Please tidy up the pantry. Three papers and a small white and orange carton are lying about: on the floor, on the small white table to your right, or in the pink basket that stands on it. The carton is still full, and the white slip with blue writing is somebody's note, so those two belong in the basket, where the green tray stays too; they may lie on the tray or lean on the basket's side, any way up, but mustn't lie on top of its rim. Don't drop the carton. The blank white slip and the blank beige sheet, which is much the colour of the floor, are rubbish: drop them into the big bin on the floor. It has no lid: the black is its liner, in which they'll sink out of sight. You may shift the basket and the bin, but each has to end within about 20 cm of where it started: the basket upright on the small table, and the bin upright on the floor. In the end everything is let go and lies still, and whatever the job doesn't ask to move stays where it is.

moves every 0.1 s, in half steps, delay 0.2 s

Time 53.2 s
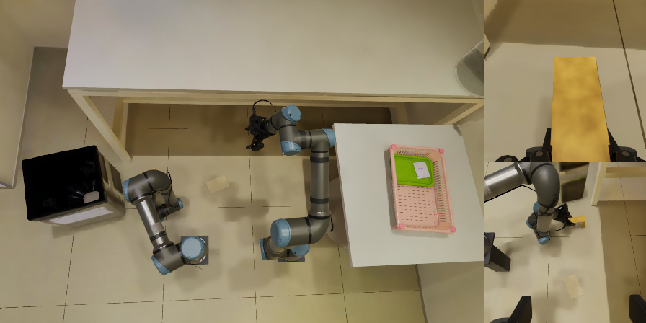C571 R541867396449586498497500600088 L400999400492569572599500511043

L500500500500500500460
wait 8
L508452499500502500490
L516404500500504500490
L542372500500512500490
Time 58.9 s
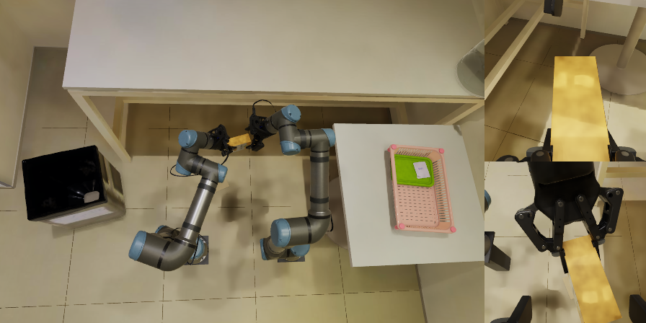C571 R540875399450587493486500599088 L529886397568570522530500405043

R496566517498472500500
R496520504498492500500
hold
hold
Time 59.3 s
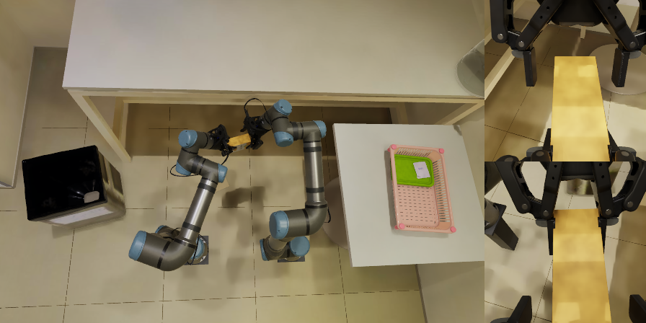C571 R540886402452587485470500595088 L529886397568570522530500405043

hold
hold
R500500500500500500460
R500500500500500500460
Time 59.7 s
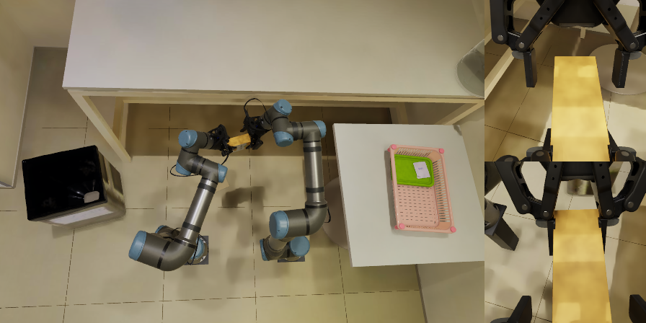C571 R540886402452587485470501595087 L529886398568570522530500405043

R500500500500500500460
R500500500500500500460
R500500500500500500460
R500500500500500500460
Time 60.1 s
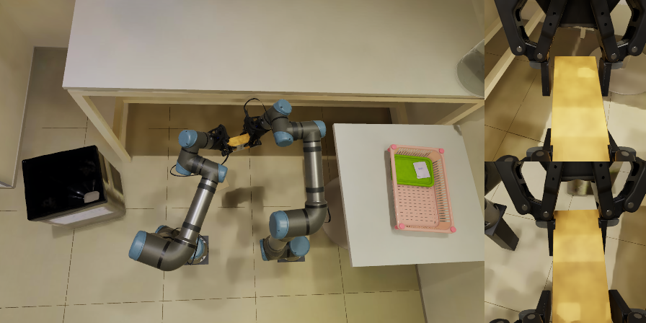C571 R540886402453587485470501595043 L529886398568570522530500405042

R500500500500500500460 L500498500500502500460
R500500500500500500461 L500498500500502500460
R500500500500500500461 L500498500500500500460
hold
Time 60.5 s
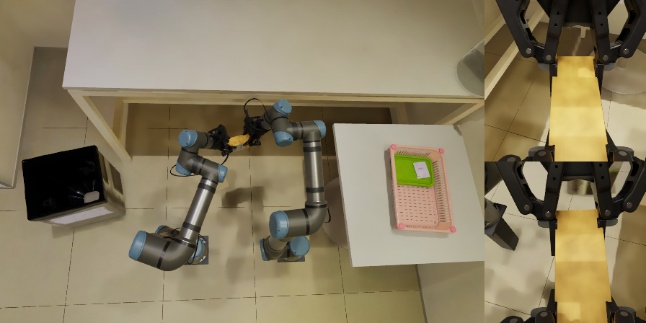C571 R540886402453587485470501595040 L529886398568570521530500405040

hold
hold
hold
hold
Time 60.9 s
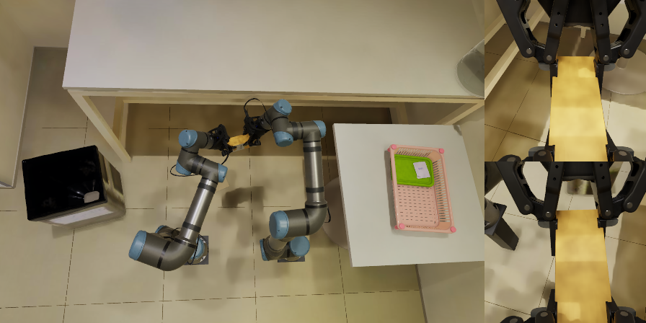C571 R540886402453587485470501595040 L529886398568570522530500405040

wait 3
L500500500500500498540
L500500500500500498540
L500500500500500500540
L500502500500500502540
L500502500500500500529
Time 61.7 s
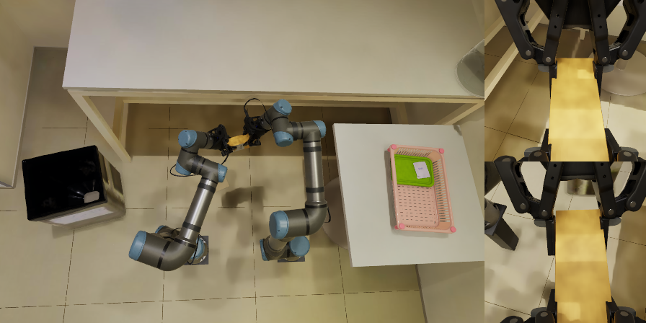C571 R540886402453587485470500595040 L529886398569569522530500405064

L500498500500500498517
L500500500500500500505
hold
hold
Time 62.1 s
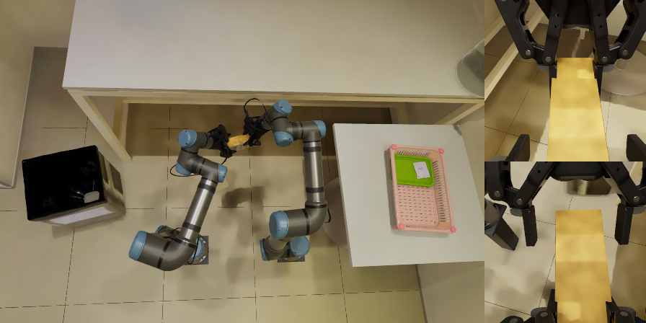C571 R540886402453587485470500595040 L529886398569569522530500405087

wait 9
R508496503502502500490
R531486513504508500490
R569470527506520499490
R610452540508532501490
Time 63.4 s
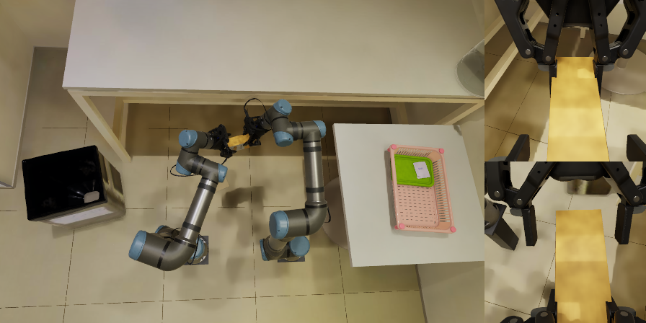C571 R541886403453587486471500596040 L530886398568570522530500405087

R647436546512542501490
R677424545516548498490
R702416535518556496490
R721408519518562496490
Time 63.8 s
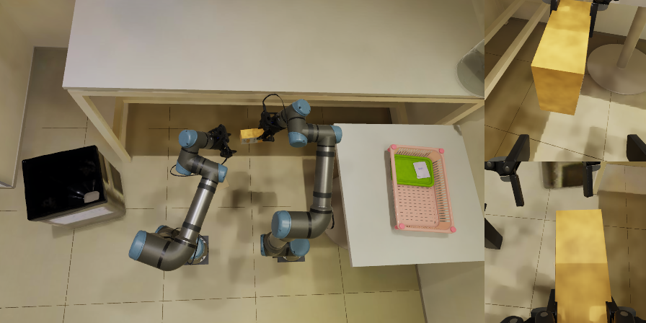C571 R565876411451587503494494600040 L530886398568570522530500405087

R733402500520568496490
R737400477520570494490
R735398453521574492490
R724400430519574490490
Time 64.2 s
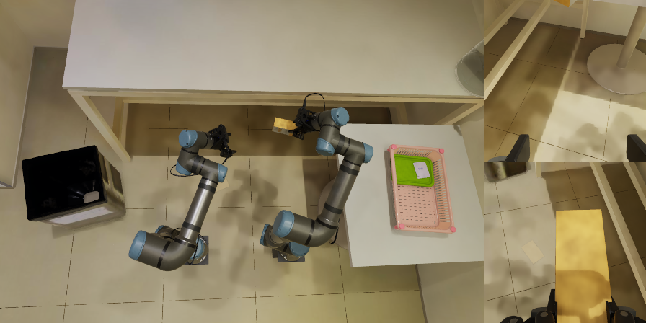C571 R606860412461587531533482593040 L530886398568570522530500405087

R706404412519574490490
R687408398519572488490
R662414388517570486490
R636422386515566487490
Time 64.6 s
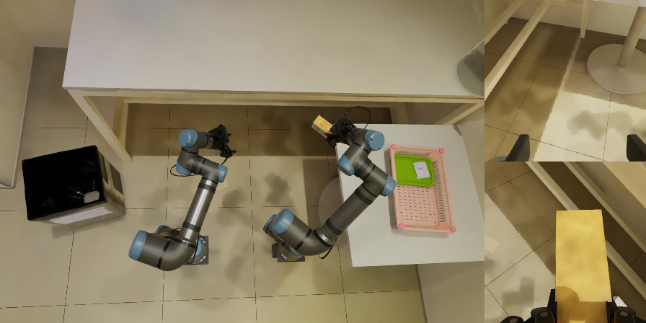C571 R644843398486583554569469566040 L530886398568570522530500405087

R612432389513560487490
R588438395513554487490
R565448407511546489490
R547458425507538491490
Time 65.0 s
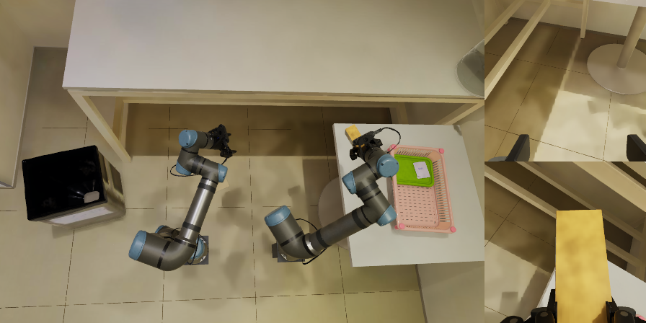C571 R668829376518578561586457529040 L530886398568570522530500405087

R533470445505530493490
R517480466504518496490
R506490483502508498490
R500496496
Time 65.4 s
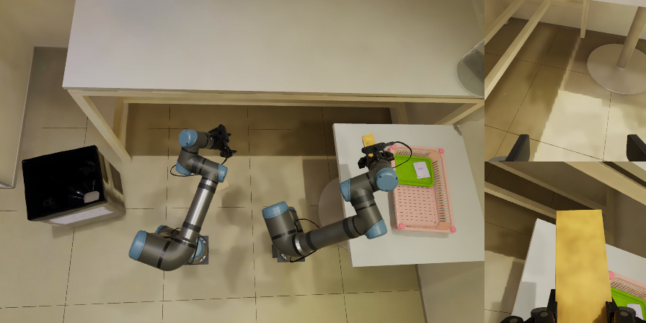C571 R673824367531575559588454513040 L530886398568570522530500405087

hold
hold
hold
hold
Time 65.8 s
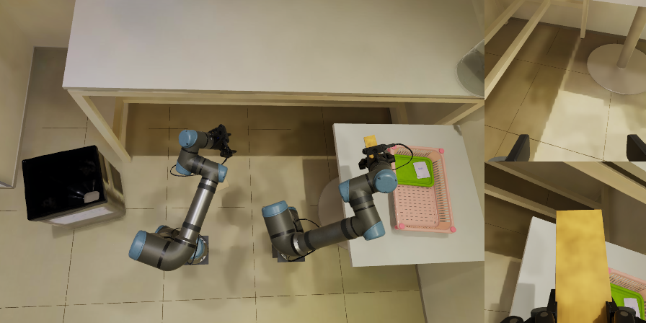C571 R674824366531575559588454513040 L530886398568570522530500405087

R552522499501508506490
R686586486500530522490
R844682447500556544490
R774652449499546536490
R793706393502554542490
R660624428502532522490
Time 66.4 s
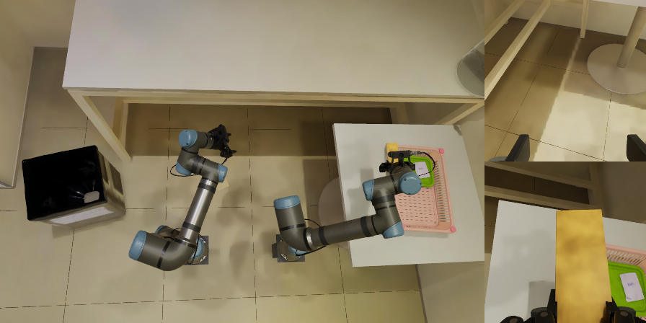C571 R720848359530581551595473488040 L530886398568570522530500405087

R755730351504554542490
R700722340506550538490
R673700353505544534490
R582616412504524518490
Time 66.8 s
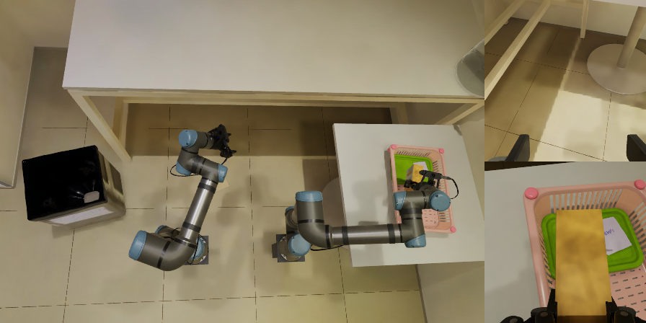C571 R756881338525586545592493462040 L530886398568570522530500405087

R525538469503508506490
R520532476503508506490
hold
hold
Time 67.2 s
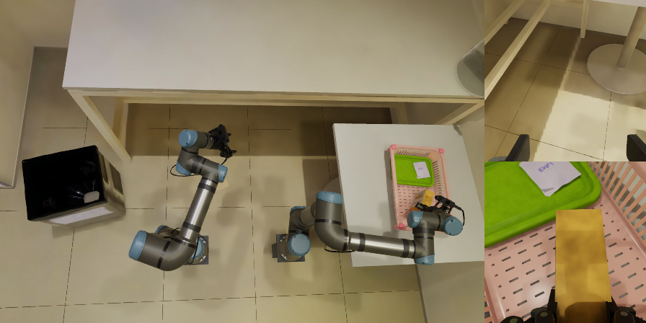C571 R766896327523587544588500452040 L530886398568570522530500405087

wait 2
R498502498
R500504498
R500506498
R500504500
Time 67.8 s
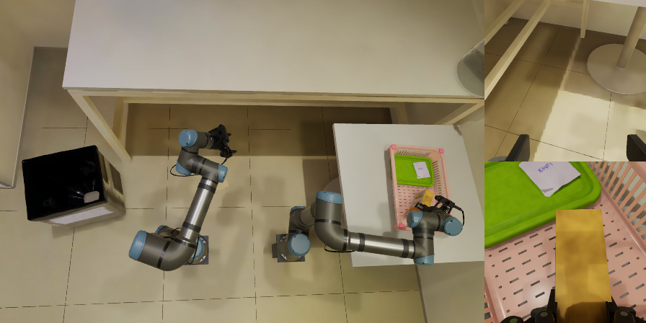C571 R766896327524587544588501452040 L530886398568570522530500405087

R500506500
hold
R500506500
hold
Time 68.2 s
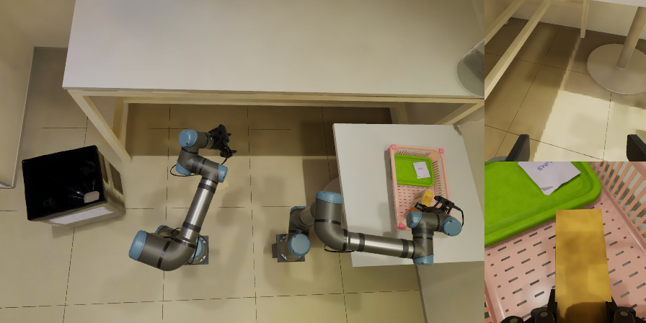C571 R766897327524587544588501452040 L530886398568570522530500405087

hold
R500502500
hold
R500504500
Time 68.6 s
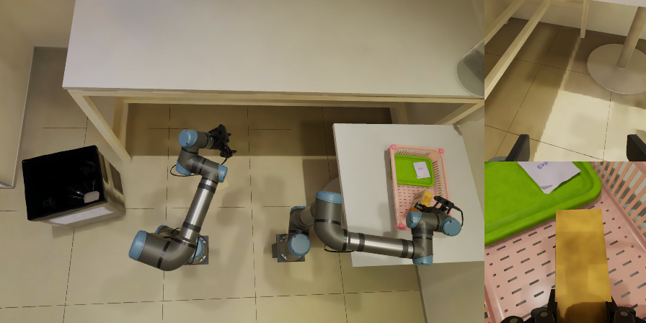C571 R766897327524587544588501452040 L530886398568570522530500405087

R500500500
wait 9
R500500500500500500536
R500500500500500500536
R500500500500500500536
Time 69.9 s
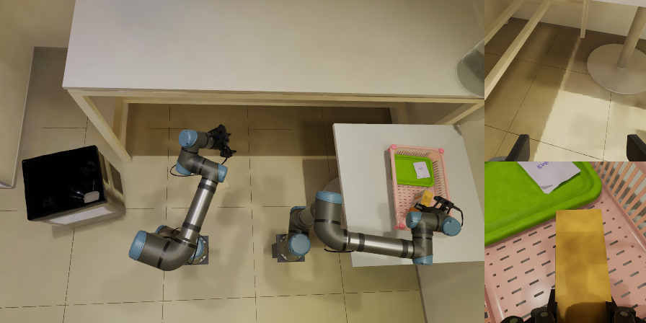C571 R766898327524587544588501452040 L530886398568570522530500405087

R500500500500500500527
R500500500500500500515
hold
hold
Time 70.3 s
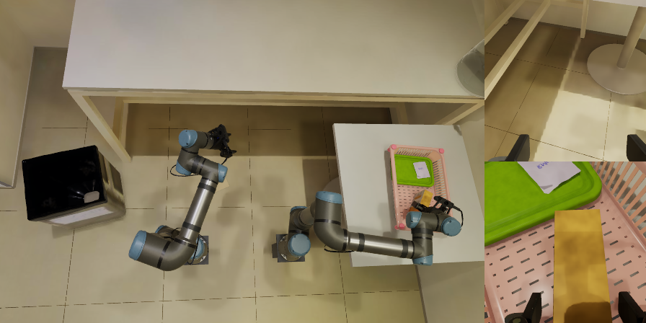C571 R766898327524587544588501452076 L530886398568570522530500405087

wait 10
R498460500
R498418498
R487388495
R479392492
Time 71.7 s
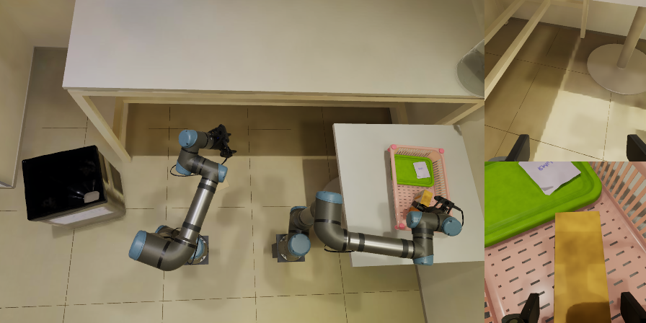C571 R765889327524587544588501452076 L530886398568570522530500405087

R463398490
R454400486
R444406481
R438404480
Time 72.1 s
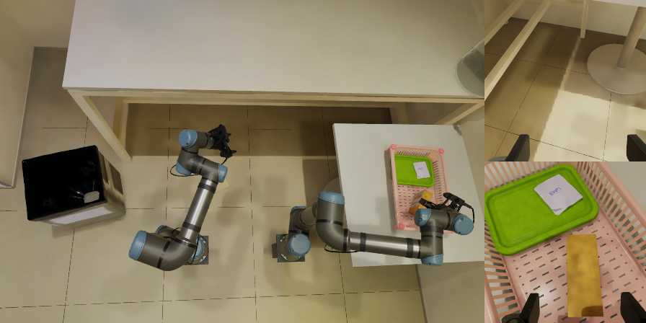C571 R760873325523587544588501452076 L530886398568570522530500405087

R436406480
R436406482
R459440488
R482474496
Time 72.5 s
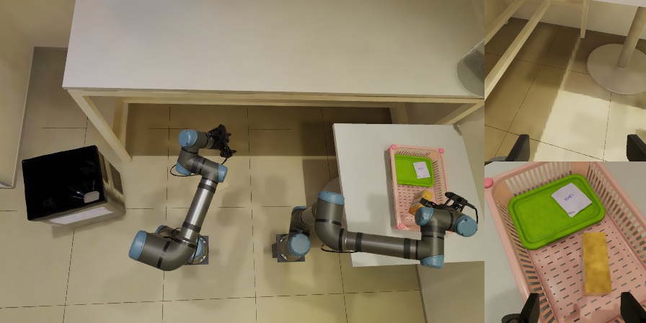C571 R748854321524587544588501452076 L530886398568570522530500405087

hold
hold
hold
hold
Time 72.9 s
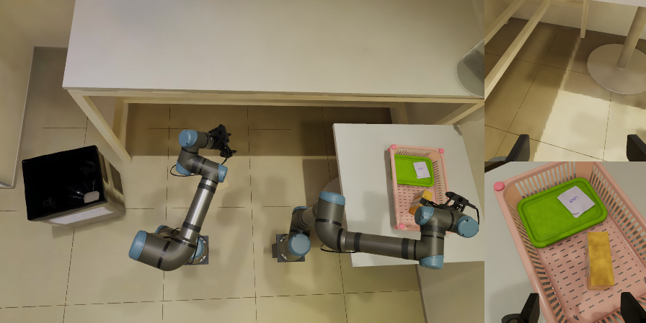C571 R747853321524587544588501452076 L530886398568570522530500405087

L503510508
L509540527496500502500
L520588556493498507500
L532640583489496513500
L542688600488494517500
L546734606486494521500
L546776600484494524500
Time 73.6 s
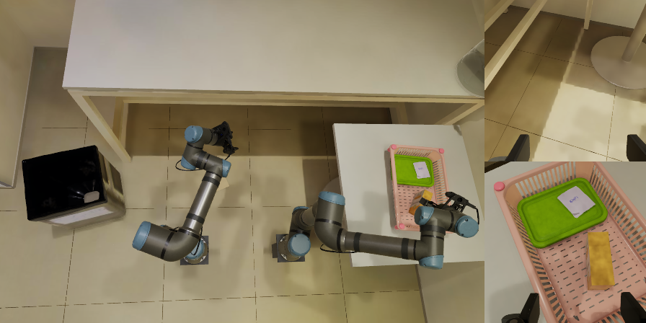C571 R747853321524587544588501452076 L534907411563575520532497405087

L530690559490496517500
L525710546488496519500
L522750536488496523500
L519728530488498521500
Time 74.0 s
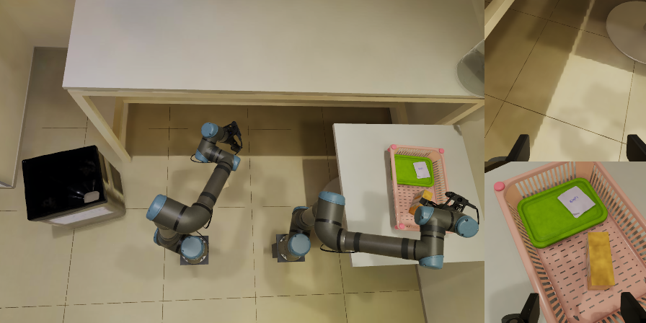C571 R747853321524587544588501452076 L540944424554583516536495407087

L509732509490498521500
L499760488488496525500
L499736486490496521500
L487728467490498523500
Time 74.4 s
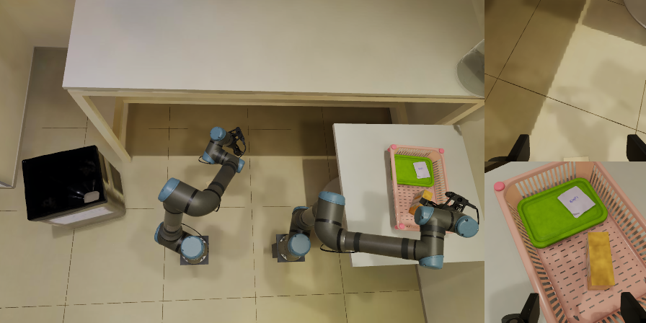C571 R747853321524587544588501452076 L543999427538592509539493408087

L473738446492498525500
L473716448490498523500
L464696435492498523500
L450696420494500523500
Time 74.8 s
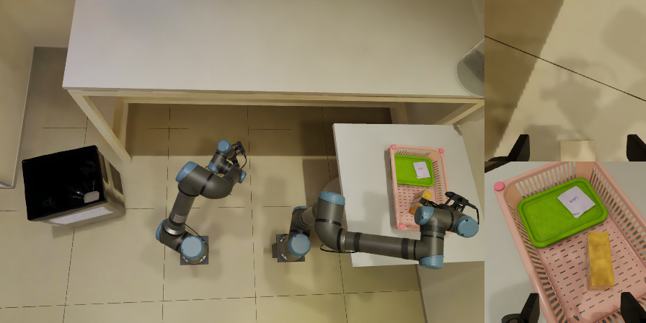C571 R747853321524587544588501452076 L539999419526596505541494409087

L424752383493500531500
L419712385495500529500
L421670393494500525500
L429632406496500520500
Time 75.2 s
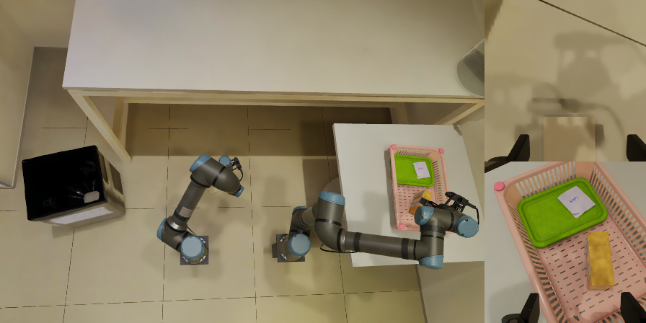C571 R747853321524587544588501452076 L529999404511599502542497409087

L443594427497500514500
L463556453499500510500
L484524479
L495506492
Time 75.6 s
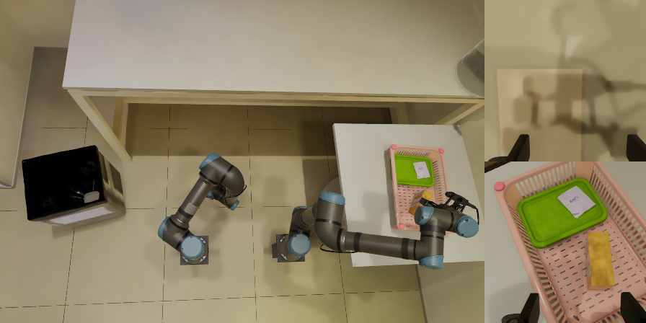C571 R747853321524587544588501452076 L518999390501600500542500409087

hold
hold
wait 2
L500504500498500500460
L500506500500502500460
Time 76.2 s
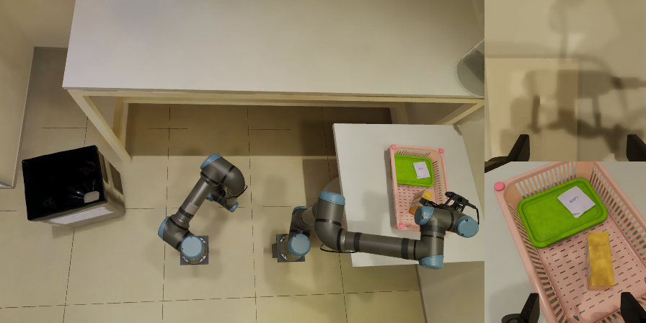C571 R747853321524587544588501452076 L518999389500600500542500409087

L500506502500502500460
L500506502500500500467
L500506502500500500483
L500506502500500500493
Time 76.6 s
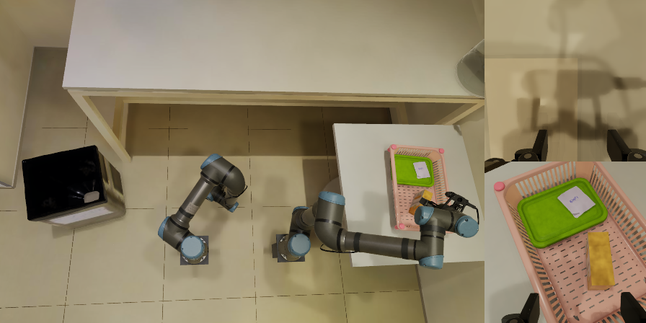C571 R747853321524587544588501452076 L518999389500600500541500409047

L500506502
L500504502
L500506502
L500506502
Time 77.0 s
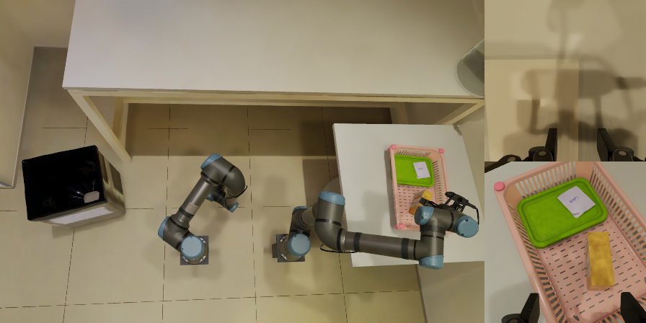C571 R747853321524587544588501452076 L518999390500600500541500409040

L500506502
L500504502
L500504502
L500506504
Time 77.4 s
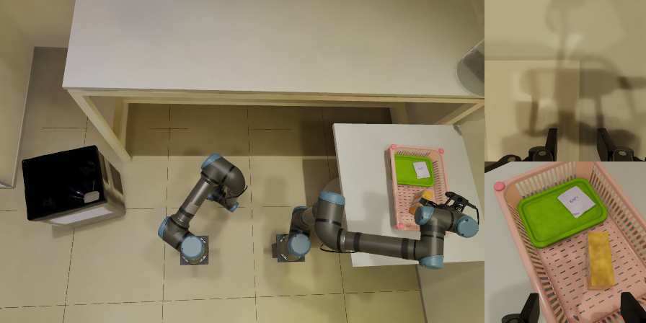C571 R747853321524587544588501452076 L518999390500600500541500409040

L500506502
L500504502
L498504500
hold
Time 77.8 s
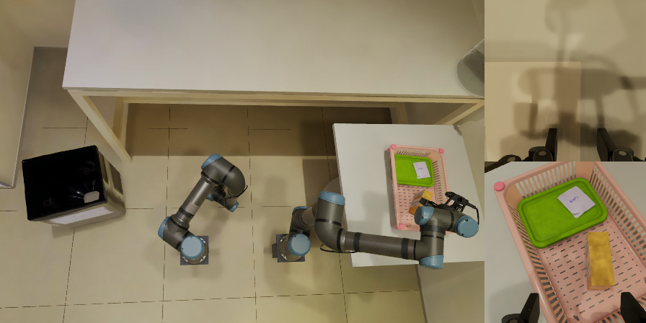C571 R747853321524587544588501452076 L518999390500600500541500409040

L500504502
L500504502
L500504502
L500504500
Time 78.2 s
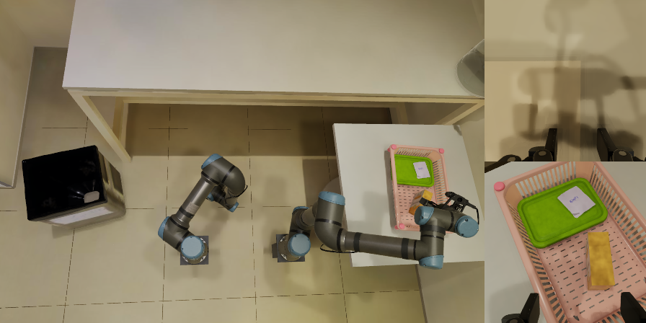C571 R747853321524587544588501452076 L518999390500600500541500409040

L500504502
L500504502
L500504502
L500500500
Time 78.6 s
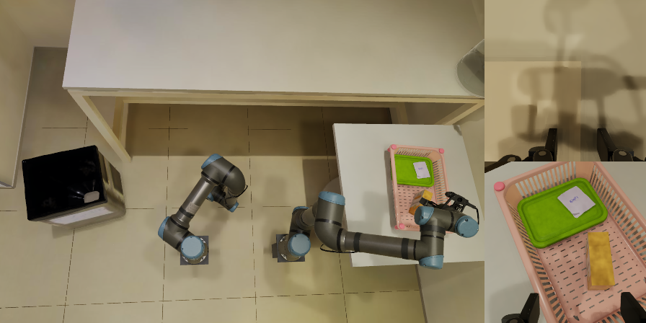C571 R747853321524587544588501452076 L518999390500600500541500409040

hold
L500498500
hold
L500496500
L500496500
L500496500
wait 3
L500498500500500500460
L500498500500500500460
L500500500500500500460
L500500500500500500475
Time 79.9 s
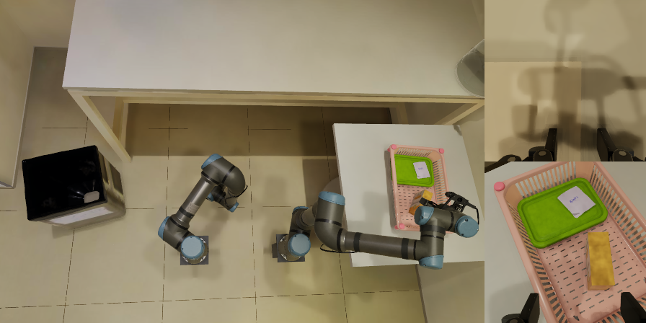C571 R747853321524587544588501452076 L518999390500600500541500409018

L500502500500500500489
L500502500500500500492
L500500500500500500492
L500500500500500500492
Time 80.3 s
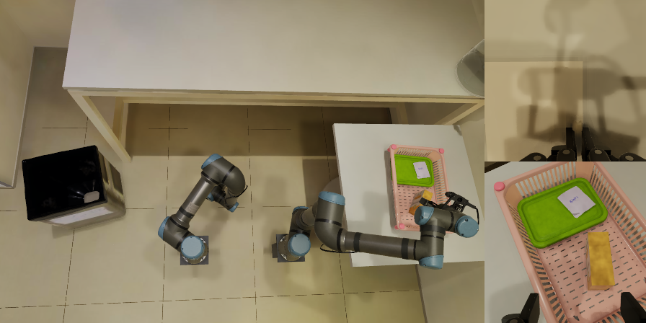C571 R747853321524587544588501452076 L518999390500600500541500409009

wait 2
L486456499498498500492
L474412499498494500492
L446384501498486500492
L430392503498480498492
L414398502496476498492
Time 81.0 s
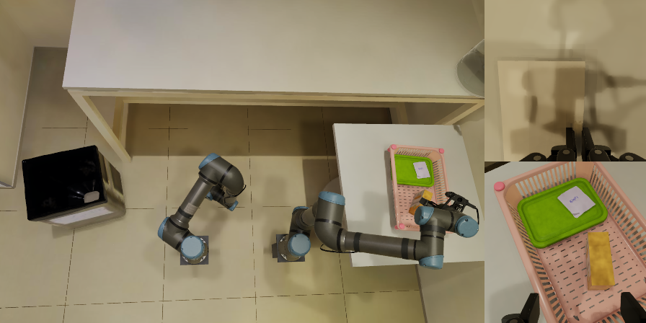C571 R747853321524587544588501452076 L512999390500600499546499411009

L414398502496478498492
L414398502498478500492
L414400502498478500492
L414398502498476500492
